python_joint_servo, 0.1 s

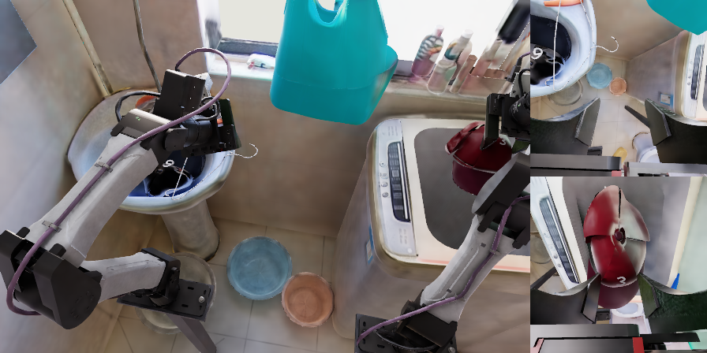R joints -22 119 131 -80 -6 -19, 409 -426 709, 39 -4 -92, -3 -100 3, 61. L joints -13 60 62 -44 -1 -27, 280 190 722, 73 -15 -66, 9 -94 32, 75. Camera -200 -7 1288, 58 12 -80, 19 -98 0
right.servo_j([-0.378, 2.084, 2.294, -1.396, -0.108, -0.339])
right.gripper.move(0.061)
left.servo_j([-0.233, 1.045, 1.088, -0.767, -0.018, -0.464])
left.gripper.move(0.075)

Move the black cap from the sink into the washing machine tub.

right.servo_j([-0.385, 2.103, 2.300, -1.432, -0.078, -0.376])
right.gripper.move(0.021)
left.servo_j([-0.033, 1.108, 1.134, -0.864, 0.146, -0.398])
left.gripper.move(0.076)
